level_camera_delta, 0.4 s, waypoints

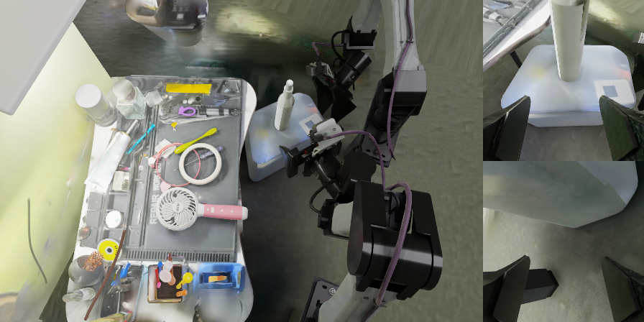R 254 998 441, -63 36 -68, -25 74 63, 83. L 132 798 288, -47 25 84, 88 3 48, 79. Camera 814, 0 96 29, 100 0 0

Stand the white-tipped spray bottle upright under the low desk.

R497484488489502502500 L500494509504500499499
